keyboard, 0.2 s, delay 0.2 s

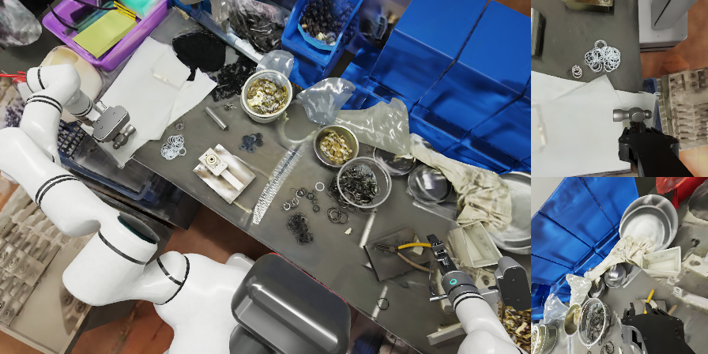R 415 801 46, 16 80 58, 42 48 -77, 32. L -462 902 383, -6 100 5, -59 0 -80, 20. Camera 933, 0 96 27, 100 0 0

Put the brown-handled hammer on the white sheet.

R> a22 f19 s2 k9 e9 j9 x1 L> f2 x16
